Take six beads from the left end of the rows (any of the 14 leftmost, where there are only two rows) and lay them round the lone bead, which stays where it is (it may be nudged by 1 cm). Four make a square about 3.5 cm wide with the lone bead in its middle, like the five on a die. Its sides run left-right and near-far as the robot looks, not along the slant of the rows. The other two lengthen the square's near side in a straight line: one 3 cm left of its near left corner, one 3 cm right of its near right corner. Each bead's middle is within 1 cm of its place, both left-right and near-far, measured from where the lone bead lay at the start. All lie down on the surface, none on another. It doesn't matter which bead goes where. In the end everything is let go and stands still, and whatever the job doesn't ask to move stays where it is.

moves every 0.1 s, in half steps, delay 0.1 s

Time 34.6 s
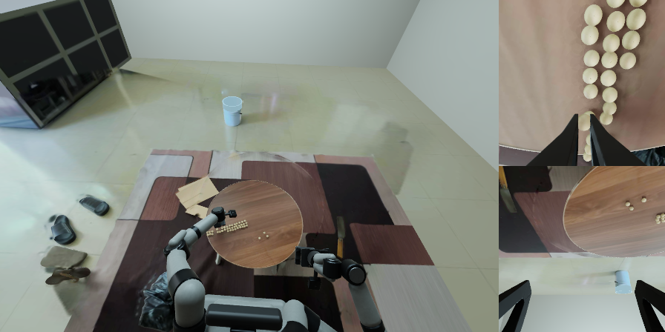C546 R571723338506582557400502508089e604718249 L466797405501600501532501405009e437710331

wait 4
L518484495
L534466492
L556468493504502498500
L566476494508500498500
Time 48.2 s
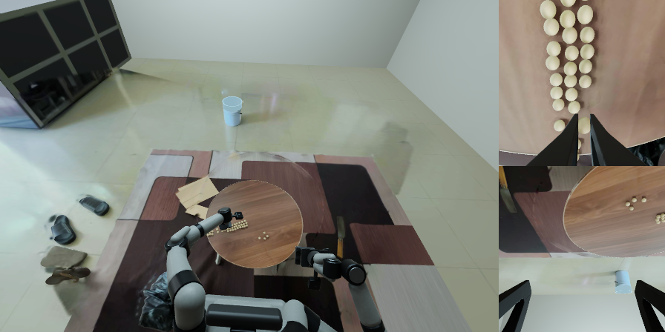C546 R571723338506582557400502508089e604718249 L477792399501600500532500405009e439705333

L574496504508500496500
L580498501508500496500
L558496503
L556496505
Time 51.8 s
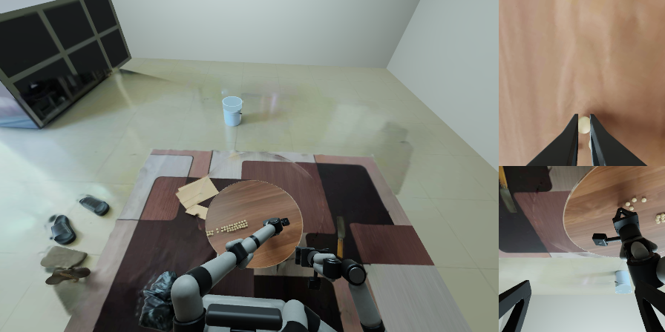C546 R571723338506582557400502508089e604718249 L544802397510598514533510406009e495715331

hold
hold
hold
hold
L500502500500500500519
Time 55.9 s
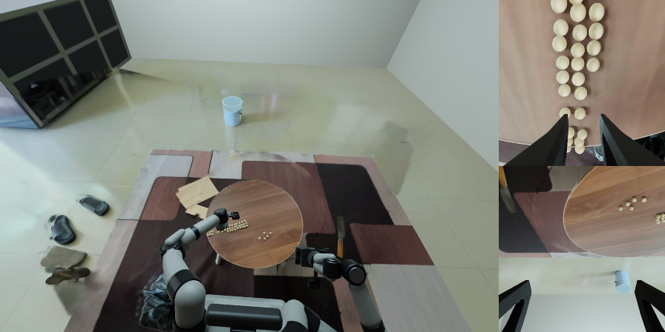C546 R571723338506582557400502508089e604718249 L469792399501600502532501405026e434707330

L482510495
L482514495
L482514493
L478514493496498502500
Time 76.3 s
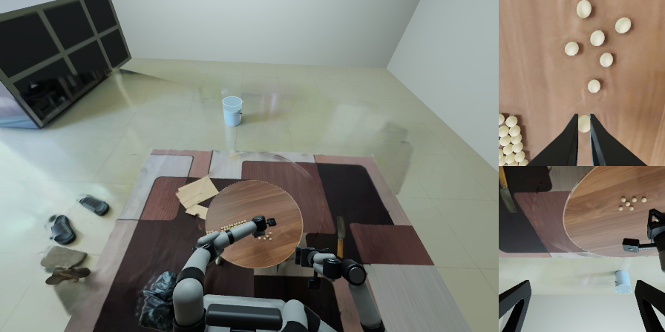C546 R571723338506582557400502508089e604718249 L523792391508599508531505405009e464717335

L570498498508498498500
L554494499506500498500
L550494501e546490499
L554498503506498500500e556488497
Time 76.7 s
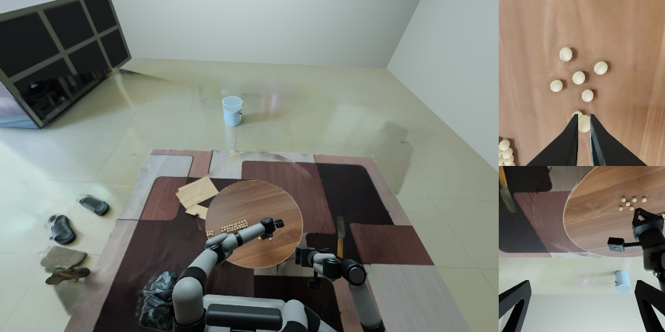C546 R571723338506582557400502508089e604718249 L534792389509599510531507405009e473719334

L568498498506500498500
L580498495506502496500
L564508496
L546510499
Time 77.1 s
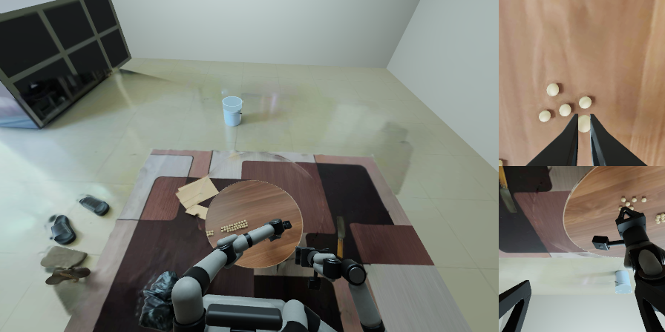C546 R571723338506582557400502508089e604718249 L546793388509599512532508406009e484717333

L528516502506500498500
L514518505
L508520506
L503516510
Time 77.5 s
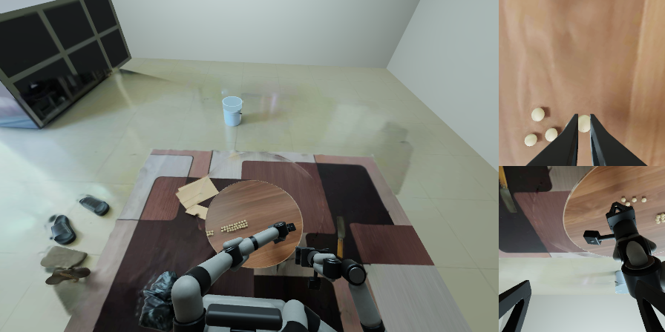C546 R571723338506582557400502508089e604718249 L550797387510599513532509406009e490717331

L504506508
L504502508
L501506510
L501510510
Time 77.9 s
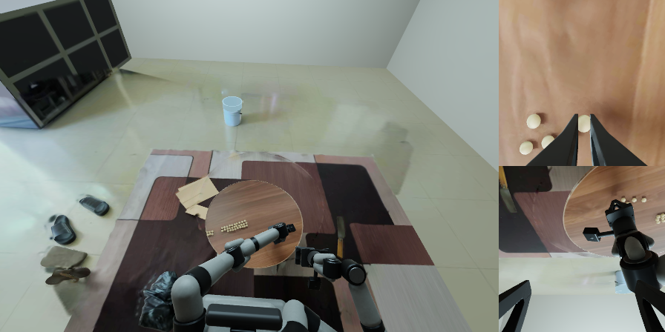C546 R571723338506582557400502508089e604718249 L551800387510599513532509406009e492717330

L500510508
L500508508
L500504508
L500500508
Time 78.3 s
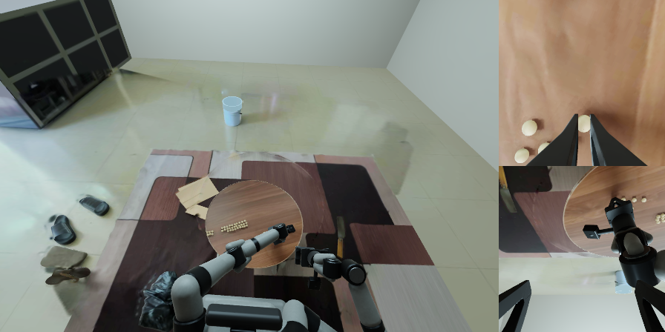C546 R571723338506582557400502508089e604718249 L551802387510599513532509406009e493718329

L500498508
L501498510
L499498510
L498498508
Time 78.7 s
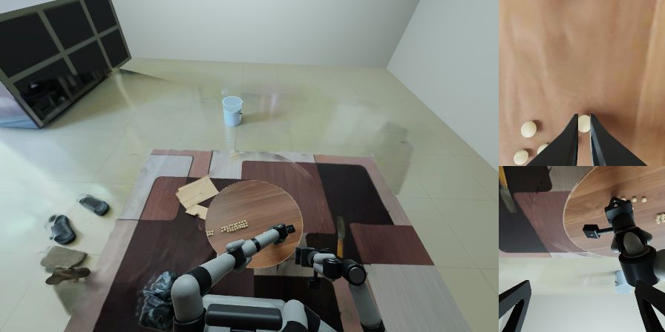C546 R571723338506582557400502508089e604718249 L551802387510599513532509406009e493717329

L500498506
L498500504
hold
hold
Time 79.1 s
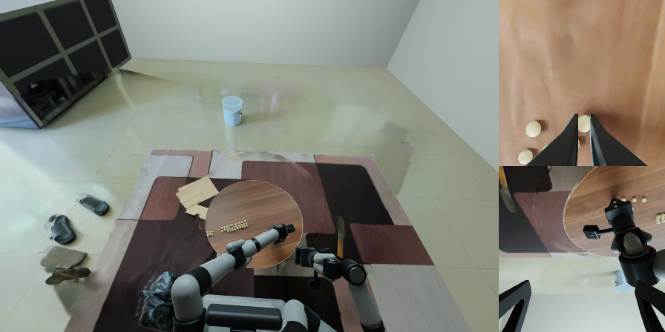C546 R571723338506582557400502508089e604718249 L551802388510598514532510406009e493717329

hold
L500500500500500500518
L500500500500500500518
L500500500500500500512
hold
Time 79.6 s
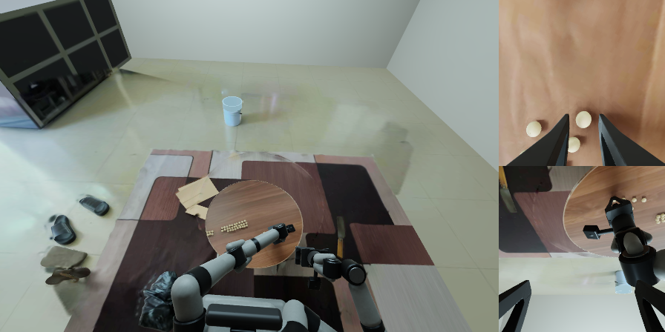C546 R571723338506582557400502508089e604718249 L551802388510598514532511406025e493717329

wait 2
L500492500
L500486500
L500472500
L498462498
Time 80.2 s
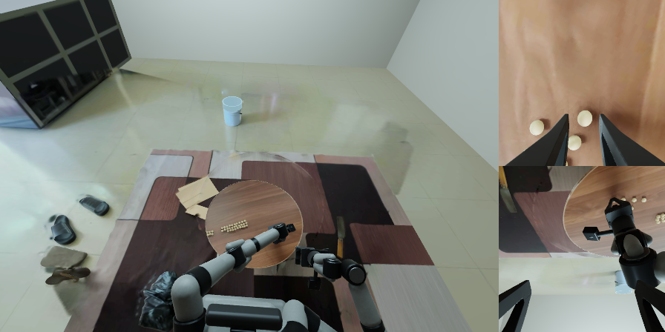C546 R571723338506582557400502508089e604718249 L551800388510598515533511406025e492717330

L484440501
L468426502
L438428510
L421438511
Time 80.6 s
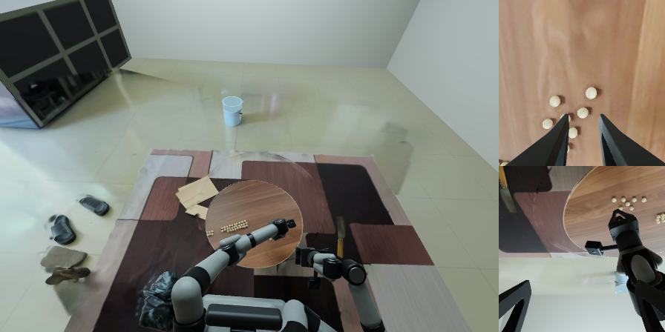C546 R571723338506582557400502508089e604718249 L549787389511598516532511406025e484716333

L410444509
L412442509
L446464503
L478490497
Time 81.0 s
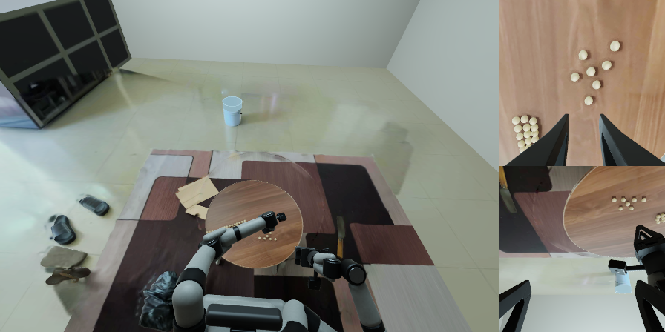C546 R571723338506582557400502508089e604718249 L533775392510598517533512406025e469712337

L501506488
L501506488
L501504488
L503506488
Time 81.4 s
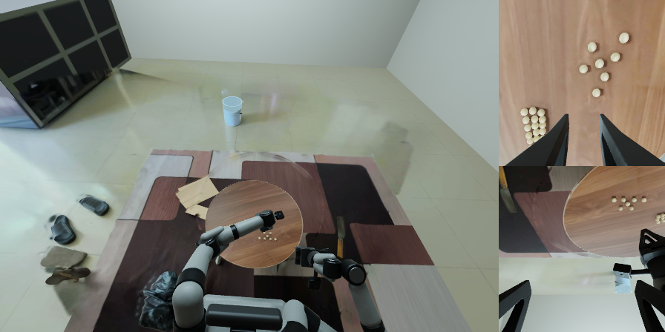C546 R571723338506582557400502508089e604718249 L532774392510598517533513406025e467711337

L502504492
L502500496
hold
hold
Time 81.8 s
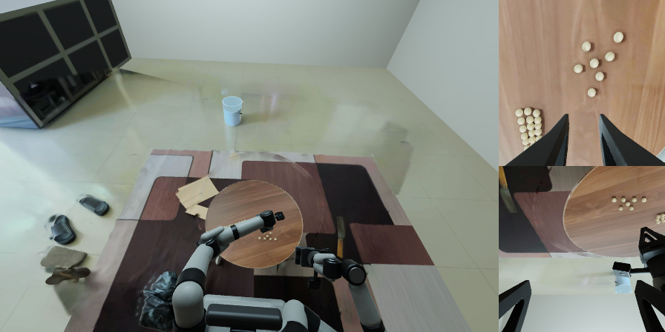C546 R571723338506582557400502508089e604718249 L532774391510598515533511406025e467711337

hold
hold
hold
hold
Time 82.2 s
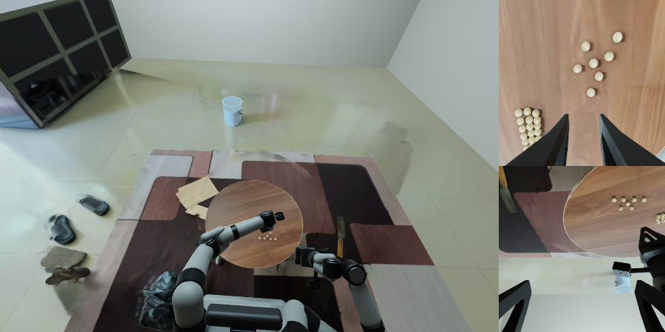C546 R571723338506582557400502508089e604718249 L532774391510598515533511406025e467711337

hold
hold
hold
hold
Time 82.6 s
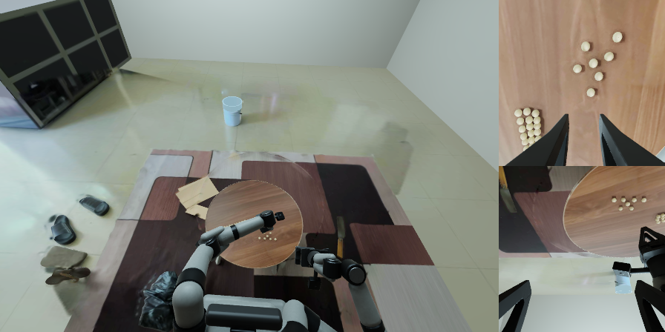C546 R571723338506582557400502508089e604718249 L532774391510598515533511406025e467711337

hold
hold
hold
hold
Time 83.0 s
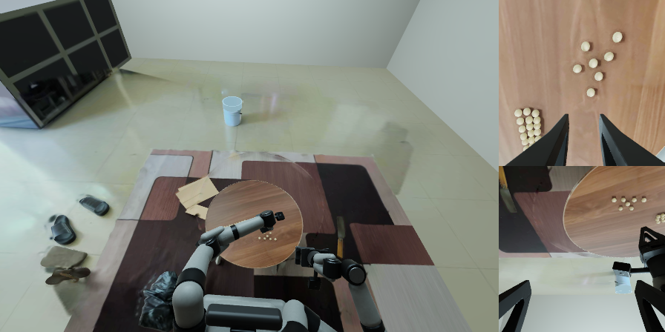C546 R571723338506582557400502508089e604718249 L532774391510598515533511406025e467711337

done
